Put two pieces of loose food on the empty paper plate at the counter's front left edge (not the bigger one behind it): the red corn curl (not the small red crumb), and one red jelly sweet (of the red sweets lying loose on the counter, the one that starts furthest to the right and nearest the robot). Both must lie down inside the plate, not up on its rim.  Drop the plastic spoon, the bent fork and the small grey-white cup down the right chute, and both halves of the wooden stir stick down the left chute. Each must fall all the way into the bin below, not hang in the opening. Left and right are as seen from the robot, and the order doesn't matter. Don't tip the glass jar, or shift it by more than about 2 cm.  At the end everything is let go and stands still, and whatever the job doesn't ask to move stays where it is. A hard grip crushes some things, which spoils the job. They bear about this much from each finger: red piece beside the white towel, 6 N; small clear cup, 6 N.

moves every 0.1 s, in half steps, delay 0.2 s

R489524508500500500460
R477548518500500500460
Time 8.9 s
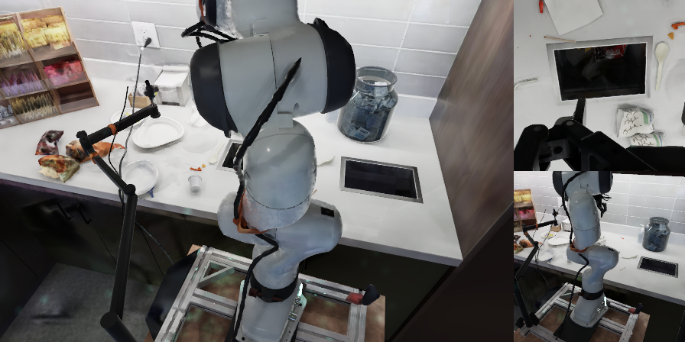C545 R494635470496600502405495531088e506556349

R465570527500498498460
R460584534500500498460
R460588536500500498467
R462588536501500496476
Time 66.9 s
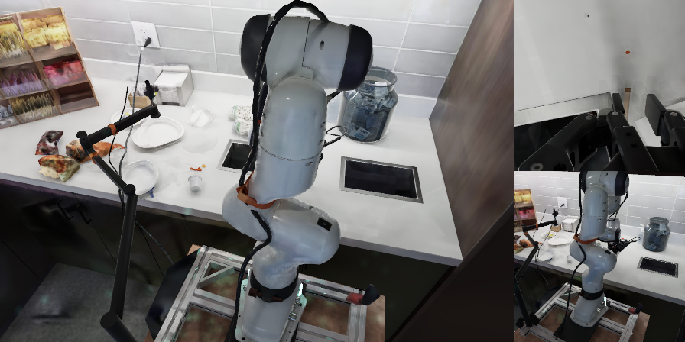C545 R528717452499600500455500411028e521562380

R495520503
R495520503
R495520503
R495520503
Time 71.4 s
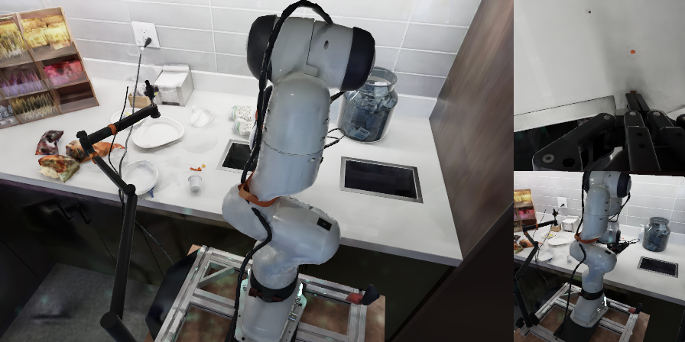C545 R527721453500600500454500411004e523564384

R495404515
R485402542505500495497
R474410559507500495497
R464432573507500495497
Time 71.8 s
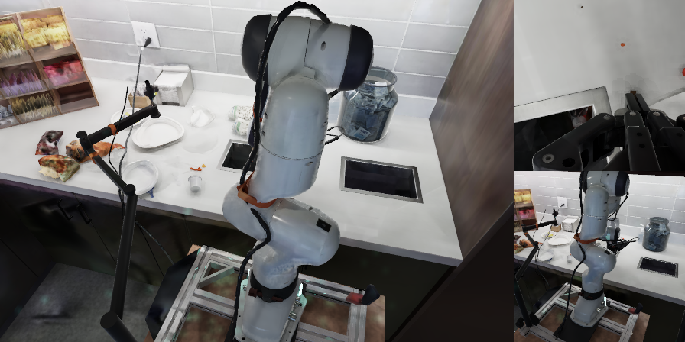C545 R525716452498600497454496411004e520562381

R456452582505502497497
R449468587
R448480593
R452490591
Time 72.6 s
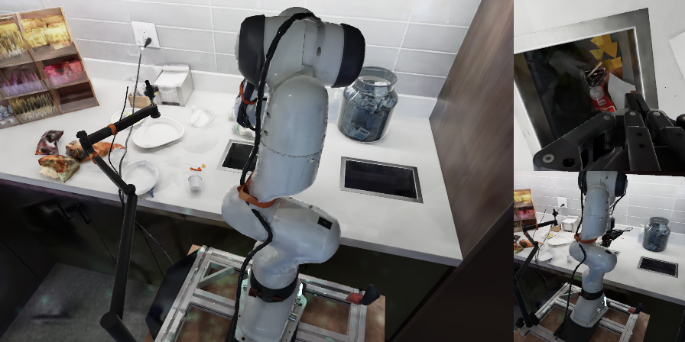C545 R514707470499600499456498410004e519563383

R487490542
R487488540505504497497
R488488538505502497497
R488488537503502496497
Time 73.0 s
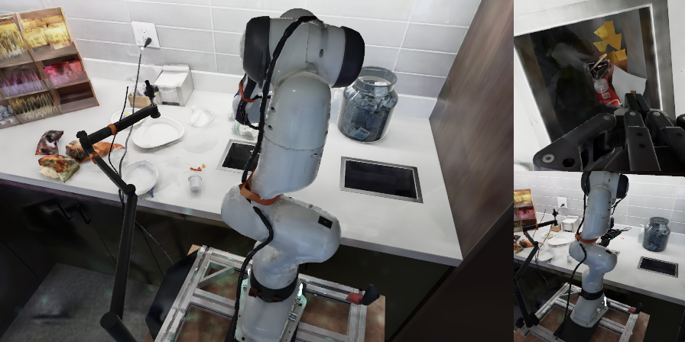C545 R510708476498600498456498410004e520566389

R490488535503502494497
R490488533503502494497
R492488533503502494497
R495486528503502494497
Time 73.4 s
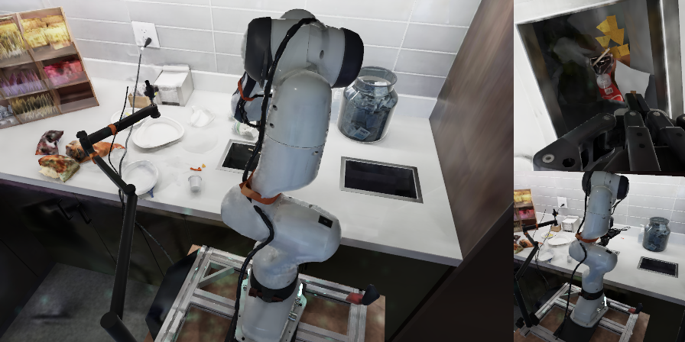C545 R508709479498600498456497410004e521568391

R500486522503504494497
R503486519505504495497
R503486517505502495497
R504484515505502495497
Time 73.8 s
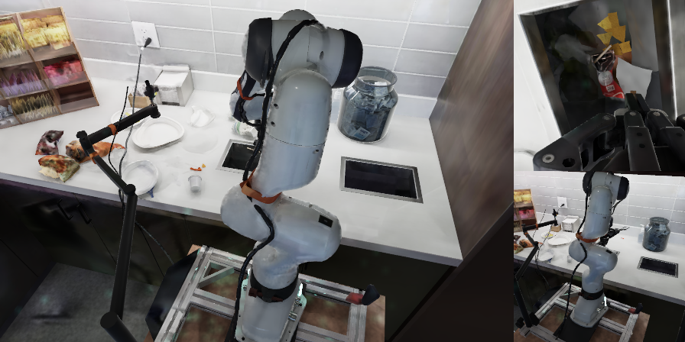C545 R507709481498600498456497410004e521569393

R504484515505502495497
R504484515505502495497
R504484515505502495497
R504484515505502495497
R504486513503502494497
R505488509
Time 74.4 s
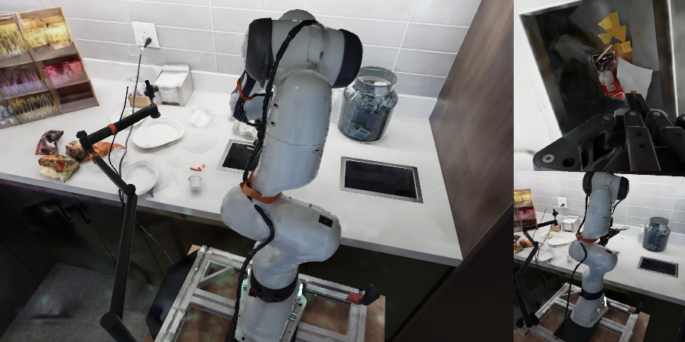C545 R507709482498600498455498411004e521569393

R504490503
R504492499
R505494497
R505494497
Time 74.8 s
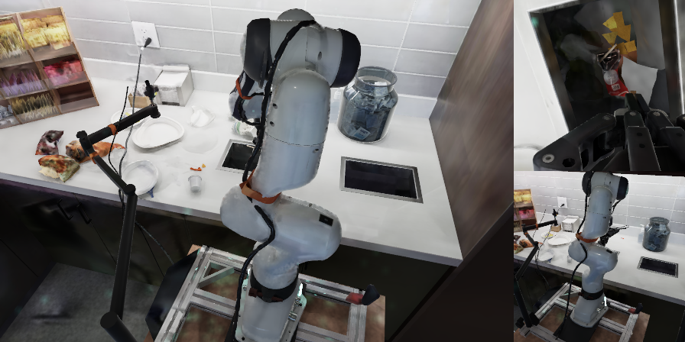C545 R507708484499600499455499411004e520569393

R505494497
R505494497
R503492496
R502494498
R500494498
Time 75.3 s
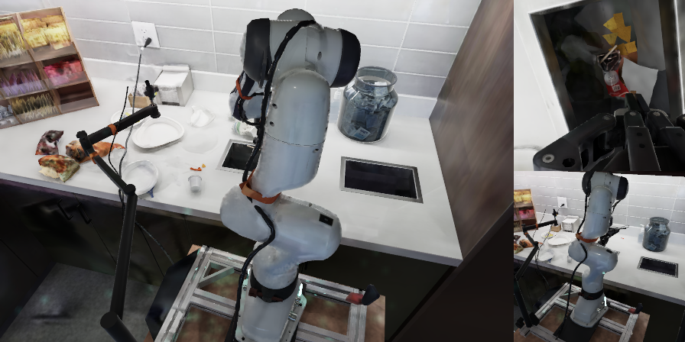C545 R507708483500600499454499411004e520569393

hold
hold
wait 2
R500498498500500500540
R500498498500500500540
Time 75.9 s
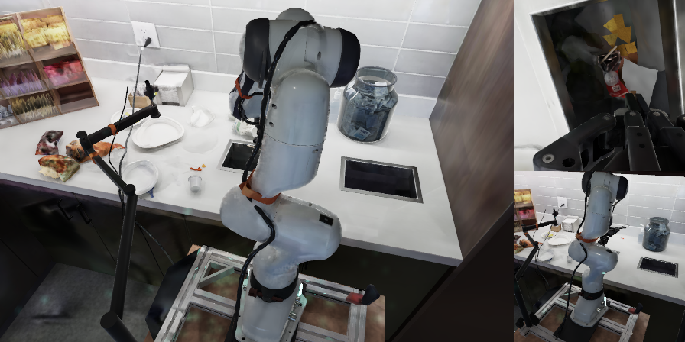C545 R507707483500600499454500411004e520568393

R500500498500500500538
R500500498500500500529
R509498473500494500521
R519494448500486500512
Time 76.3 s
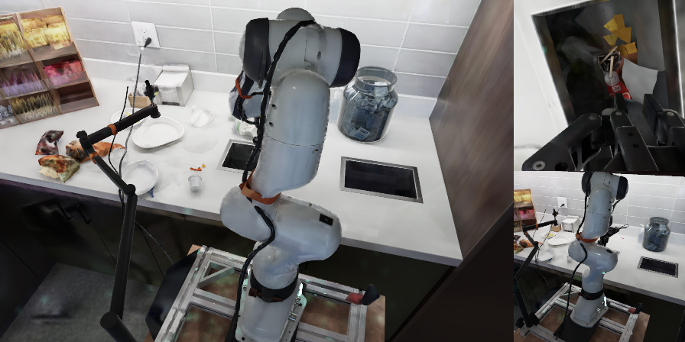C545 R507707483500600499454500411028e520568392

R527492425502480500500
R533488410502476502500
R532486406503476505500
R528486405505476505500
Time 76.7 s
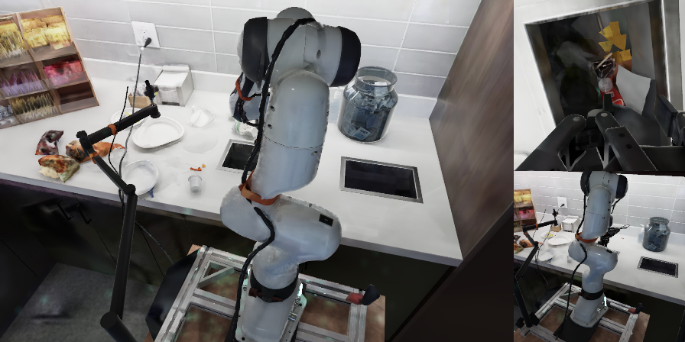C545 R509707480502600498458499409044e519567390

R526488407507476505500
R526490407507474505500
R527494409508474503500
R529498410508474503500
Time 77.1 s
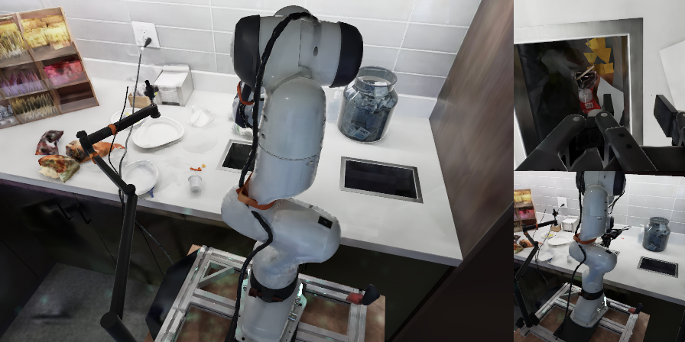C545 R514705465501600496469497405044e516562380

R529502412508474501500
R531504412508474501500
R532506418508476501500
R532506428508480501500
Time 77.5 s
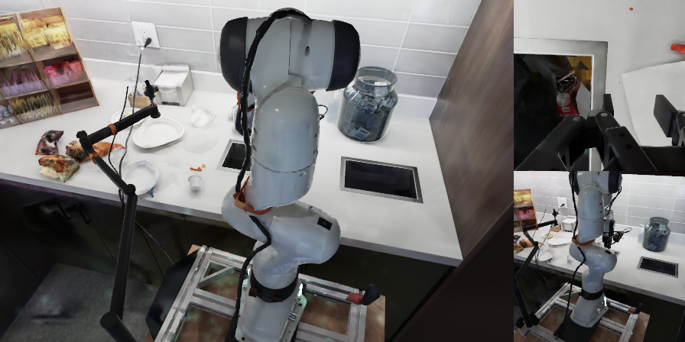C545 R518705454500600496479496402044e513559372

R530504442510482502500
R522502463510488502500
R517502470508488501500
R514502476508490499500
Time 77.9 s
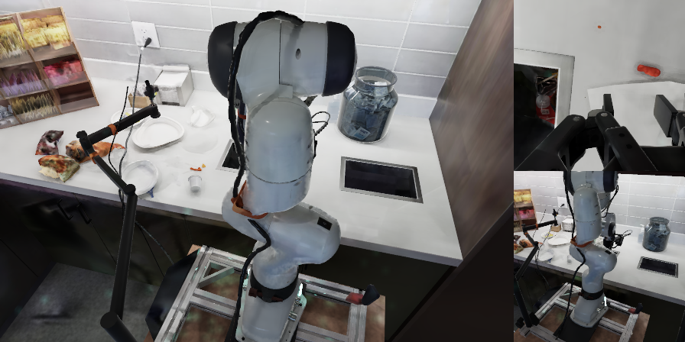C545 R521706442500600496489496401044e509557365

R512504478508490501500
R511504480508490501500
R511504482508492501500
R511502484508492501500
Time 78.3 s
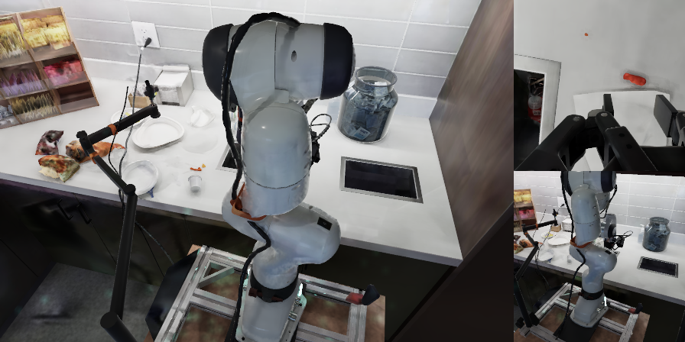C545 R523707438501600496493496400044e508557361

R509502485508492501500
R506502487508492501500
R505502493508494501500
R503502496508496501500
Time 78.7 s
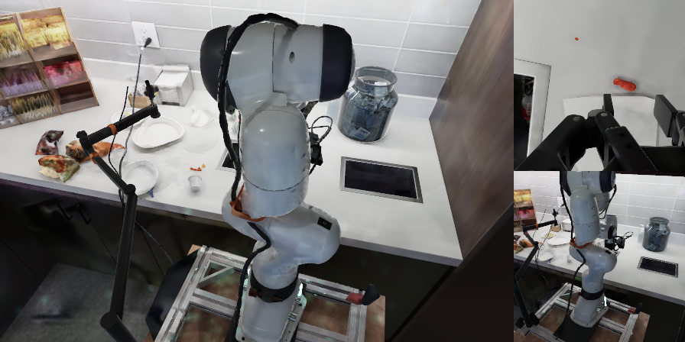C545 R525707434500600496496496400044e507557360

R502500500508496501500
R502500502508496501500
R501500504508496501500
R503502505508498501500
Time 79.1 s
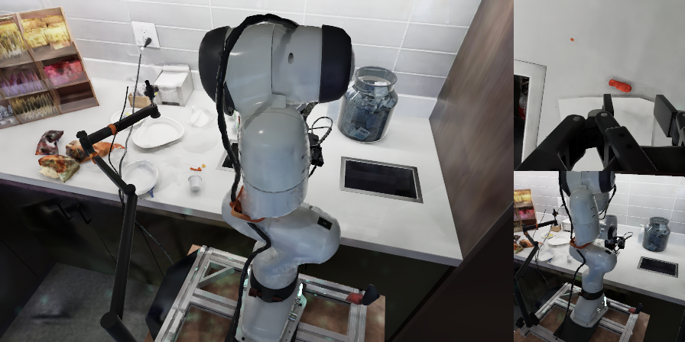C545 R525707433500600496497496400044e507557359

R504502503508498501500
R504502503508498501500
R502502502508498501500
R501502504508498501500
R501502504508498501500
R501502504508496501500
R502502502508496501500
R502520502508500501500
R502538502508502501500
R502540502506504501500
R499548504506506501500
R501550506504506501500
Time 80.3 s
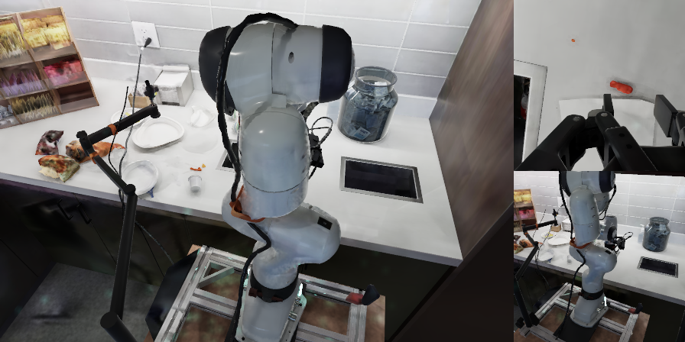C545 R525708433501600498497498400044e507557360

R503550507504506501500
R503546507
R501540508
R498536510
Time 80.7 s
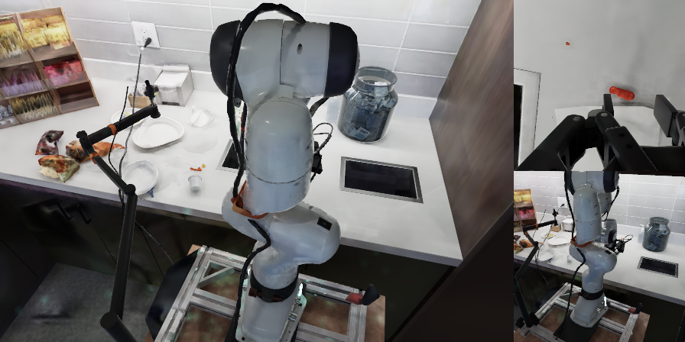C545 R525713433501600498495498400044e510557364

R498530512
R498526514
R498522514
R500520514
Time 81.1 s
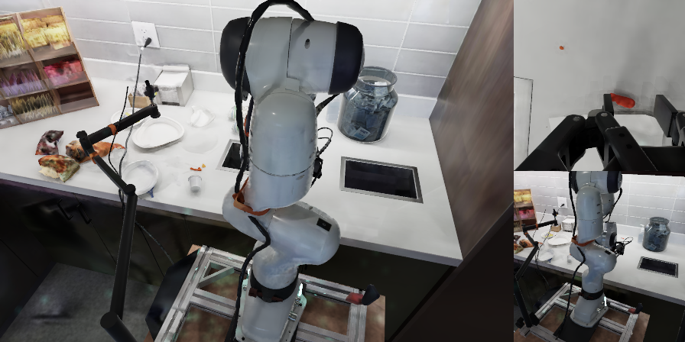C545 R525717432501600498494498400044e513558369

R500518514506500503500
R500516514506500503500
R502516514
R502516514
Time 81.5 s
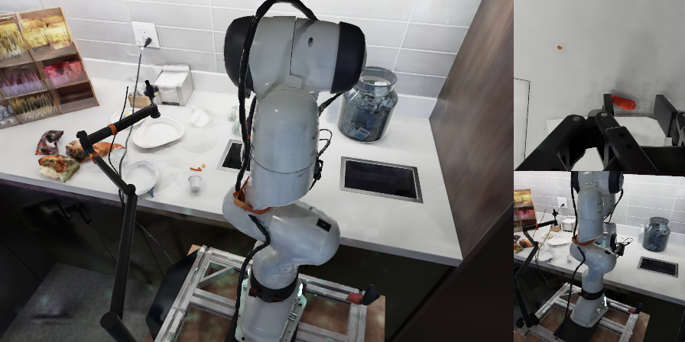C545 R525719432501600498494498400044e515559371

R502516514
R502514514
R502512514
R502512514
